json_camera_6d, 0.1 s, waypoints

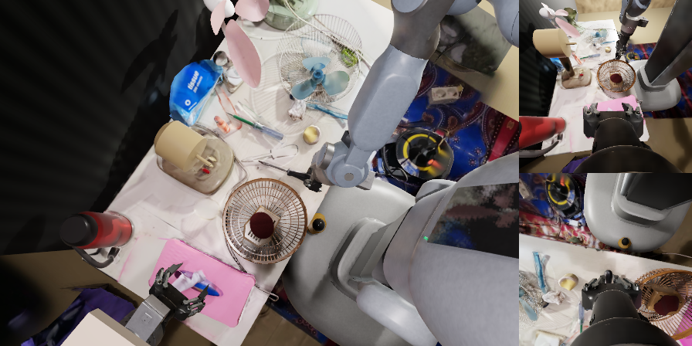R 135 14 1062, -16 11 98, -33 93 -16, 23. L -146 229 835, 29 -22 93, 79 61 -10, 74. Camera 1071, 0 -16 -99
{"right": {"position": [0.135, 0.014, 1.062], "rotation": [0.931, 0.345, 0.116, -0.325, 0.932, -0.158], "gripper": 0.023}, "left": {"position": [-0.146, 0.229, 0.835], "rotation": [0.545, -0.760, -0.353, 0.786, 0.610, -0.101], "gripper": 0.074}}

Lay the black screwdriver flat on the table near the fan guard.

{"right": {"position": [0.134, 0.009, 1.038], "rotation": [0.930, 0.351, 0.112, -0.333, 0.931, -0.150], "gripper": 0.014}, "left": {"position": [-0.146, 0.229, 0.835], "rotation": [0.539, -0.765, -0.352, 0.791, 0.603, -0.101], "gripper": 0.074}}
